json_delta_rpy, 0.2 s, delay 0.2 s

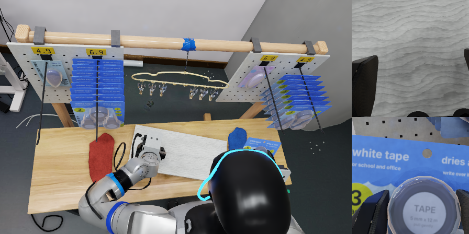R 215 -243 200, 100 -3 -4, -3 -100 -6, 46. L 272 103 66, 63 -14 -77, -21 -98 0, 63. Camera -5 194 939, 41 -19 -89, -4 -98 19

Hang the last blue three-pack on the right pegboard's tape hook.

{"right": {"position": {"x": -9.0, "y": -20.7, "z": 26.5}, "rotation": {"roll": -1.8, "pitch": -7.4, "yaw": 1.4}, "grip": 0.35}, "left": {"grip": 0.80}}
